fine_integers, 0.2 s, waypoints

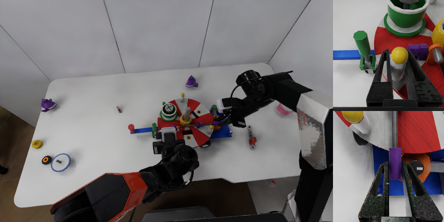R 353 -174 96, -1 52 -85, 100 1 -1, 13. L 323 36 105, 95 2 -33, 2 -100 0, 14. Camera 73 61 688, 51 -5 -86, -9 -100 0
35262,-17354,9557,-19003,-19118,-5328,1338,32274,3580,10518,-25498,-200,-18191,1386

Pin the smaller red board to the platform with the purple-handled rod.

35242,-16576,9483,-18912,-19280,-5271,0,32272,3580,10511,-25500,-209,-18198,0
